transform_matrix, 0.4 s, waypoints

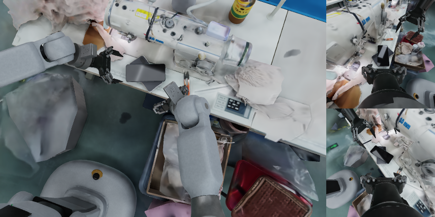R 584 -258 101, 24 34 -91, 82 -57 0, 102. L 636 -59 76, 21 -56 -80, -94 -35 0, 102. Camera 381 -317 1211, 14 5 -99, 33 -94 0
right matrix: 0.518 0.822 0.236 0.584 0.750 -0.569 0.337 -0.258 0.412 0.003 -0.911 0.101; gripper: 0.102
left matrix: 0.274 -0.938 0.212 0.636 -0.750 -0.346 -0.563 -0.059 0.602 -0.005 -0.799 0.076; gripper: 0.102

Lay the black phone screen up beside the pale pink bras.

right matrix: 0.521 0.818 0.243 0.584 0.745 -0.575 0.338 -0.258 0.416 0.005 -0.909 0.101
left matrix: 0.278 -0.935 0.219 0.641 -0.743 -0.354 -0.568 -0.069 0.609 -0.005 -0.793 0.073; gripper: 0.092
